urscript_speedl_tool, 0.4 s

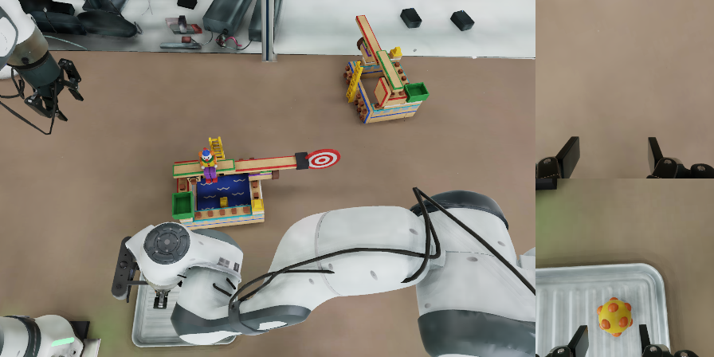R -254 847 141, -29 96 0, -1 0 100, 49. L -493 661 536, 0 100 0, 33 0 94, 64. Camera 904, 0 89 45, 100 -1 0

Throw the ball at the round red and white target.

speedl(in_tool([0.001, 0.000, 0.042, 0.00, 0.00, 0.00]), a=5) # right
rq_move(110) # right
speedl(in_tool([-0.002, -0.005, 0.000, -0.01, -0.01, 0.00]), a=5) # left
rq_move(67) # left
